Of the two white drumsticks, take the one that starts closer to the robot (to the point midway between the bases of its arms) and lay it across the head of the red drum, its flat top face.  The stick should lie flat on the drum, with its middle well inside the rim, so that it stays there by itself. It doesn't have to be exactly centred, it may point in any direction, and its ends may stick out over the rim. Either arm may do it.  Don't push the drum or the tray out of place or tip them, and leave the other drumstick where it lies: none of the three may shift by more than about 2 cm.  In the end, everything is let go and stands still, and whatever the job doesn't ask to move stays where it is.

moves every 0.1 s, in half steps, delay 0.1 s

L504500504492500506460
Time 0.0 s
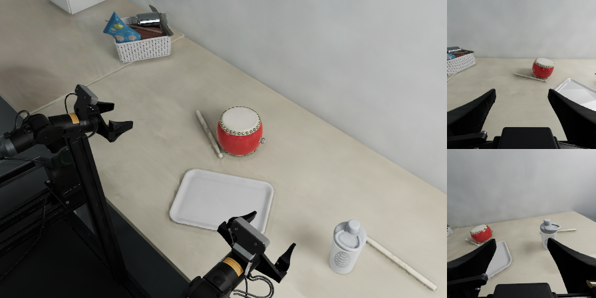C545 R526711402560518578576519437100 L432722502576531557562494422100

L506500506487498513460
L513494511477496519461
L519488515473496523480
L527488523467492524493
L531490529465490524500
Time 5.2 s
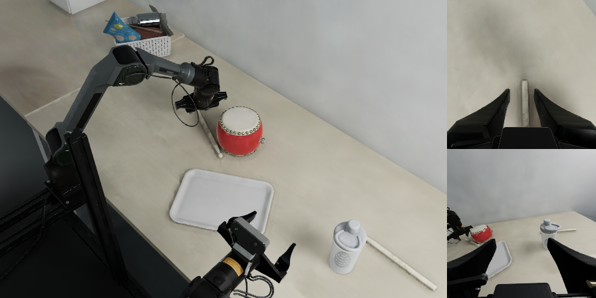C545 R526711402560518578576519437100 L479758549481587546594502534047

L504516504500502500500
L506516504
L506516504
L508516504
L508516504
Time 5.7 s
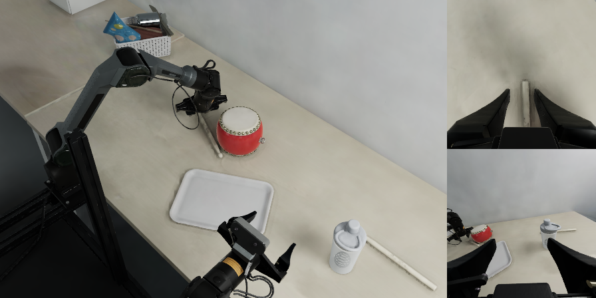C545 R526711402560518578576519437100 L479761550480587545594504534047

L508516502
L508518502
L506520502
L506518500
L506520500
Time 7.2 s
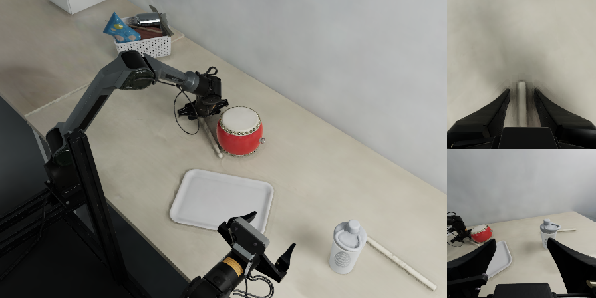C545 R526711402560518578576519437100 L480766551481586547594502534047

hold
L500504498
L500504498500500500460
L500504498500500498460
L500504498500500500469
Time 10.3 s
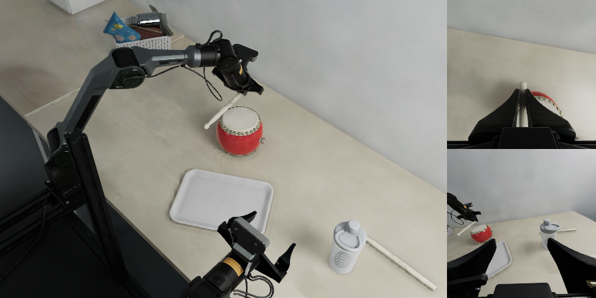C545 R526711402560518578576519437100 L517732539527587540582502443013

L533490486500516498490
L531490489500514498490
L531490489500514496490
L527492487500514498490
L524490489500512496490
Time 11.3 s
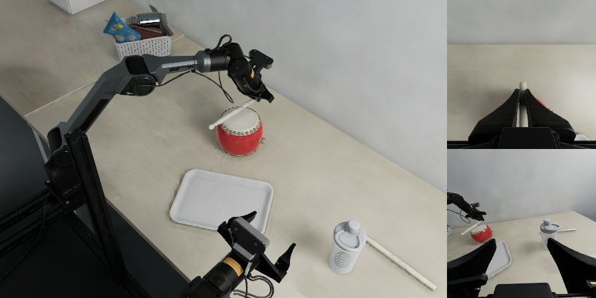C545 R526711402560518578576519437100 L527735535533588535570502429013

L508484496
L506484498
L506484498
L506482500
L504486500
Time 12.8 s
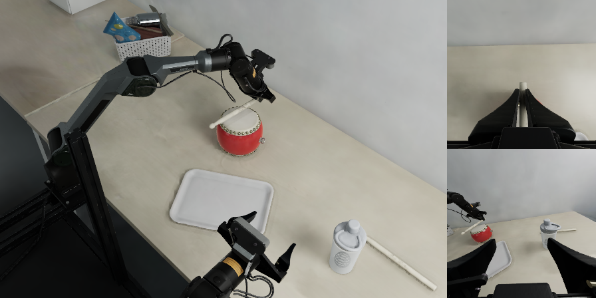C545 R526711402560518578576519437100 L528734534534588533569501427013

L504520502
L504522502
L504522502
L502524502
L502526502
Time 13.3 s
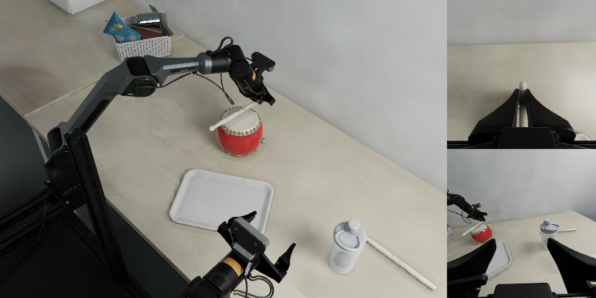C545 R526711402560518578576519437100 L528737534534588533568501427013

L502526502
L502524502
L502526502
L502528504
L502526504
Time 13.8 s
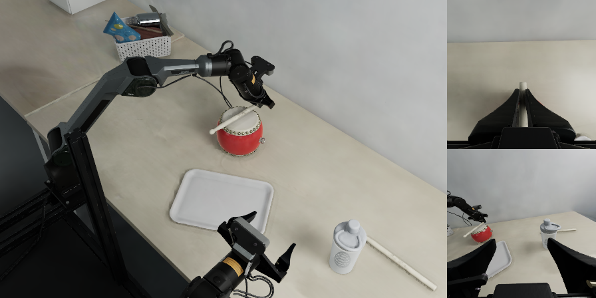C545 R526711402560518578576519437100 L528740534535588533568500427013

L502528504
L500500500
L500500500500500500490
L498504500
L500504500
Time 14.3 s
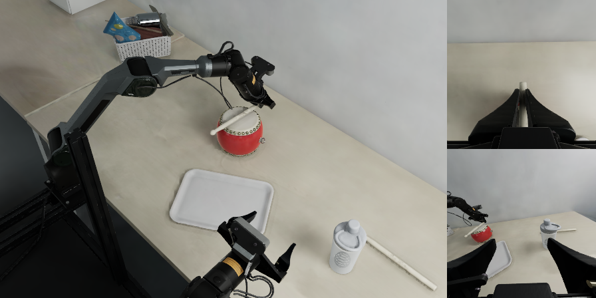C545 R526711402560518578576519437100 L528740534536587533568500427013

L500504500
L500504500500500500540
L500502500500500500540
L500498500500500500540
L500494500500500500540
L500480500500500500540
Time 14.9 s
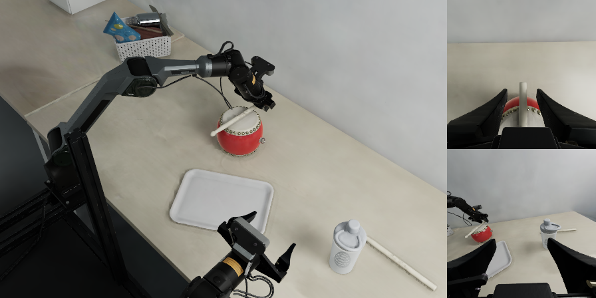C545 R526711402560518578576519437100 L528740534536587533568500427064

L498464500500500500528
L490432496504500494511
L480406491506500490500
L467390486509500482500
L457388480511500475500
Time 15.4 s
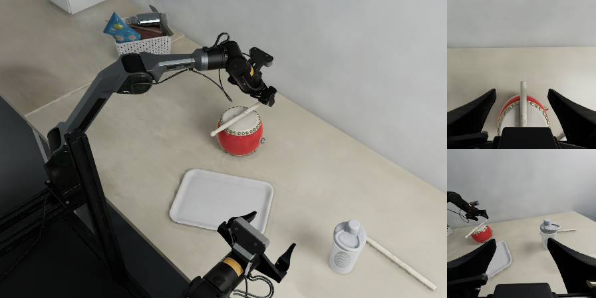C545 R526711402560518578576519437100 L527729533538586534568499427099

L471426485509500482500
L490460494505500488500
L500486500504500494500
hold
L502496500
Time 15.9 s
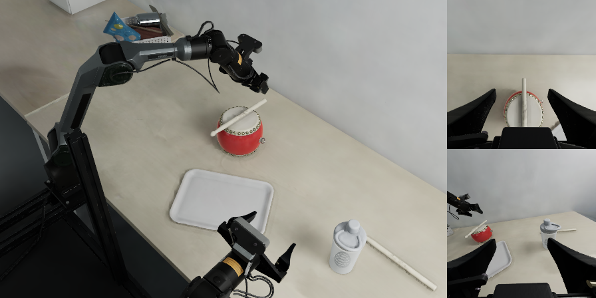C545 R526711402560518578576519437100 L522718531545581537568495427099

L502492500
L502492500
L502494500
hold
hold
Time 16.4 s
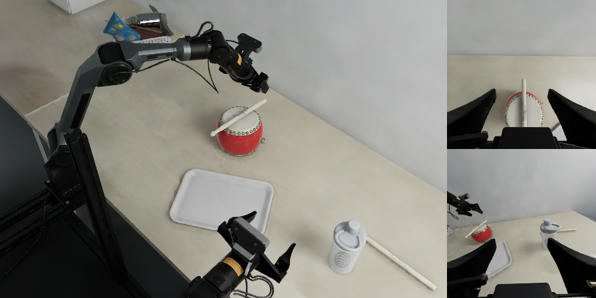C545 R526711402560518578576519437100 L522718531546580538568495427099

hold
hold
hold
hold
hold
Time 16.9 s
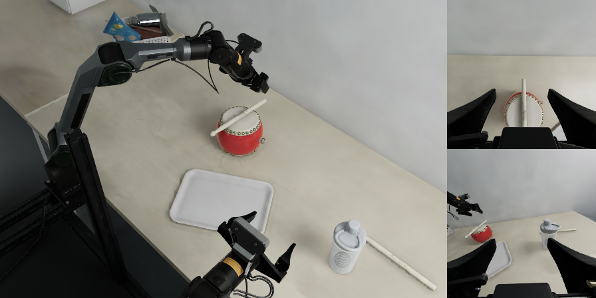C545 R526711402560518578576519437100 L523718531546580538568495427099

hold
hold
hold
hold
hold
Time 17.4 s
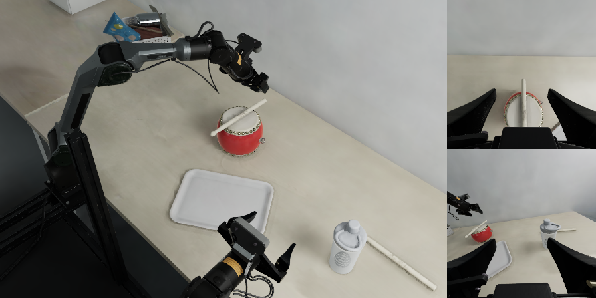C545 R526711402560518578576519437100 L523718531546580538568495427099

hold
hold
hold
hold
hold
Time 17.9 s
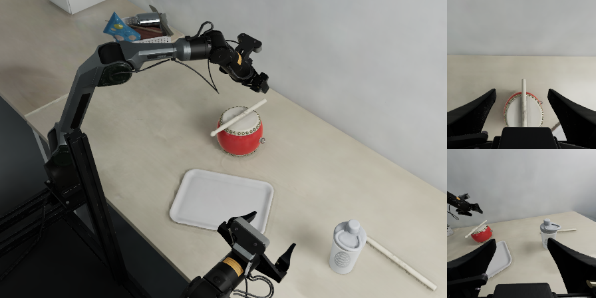C545 R526711402560518578576519437100 L523718531546580538568495427099

done
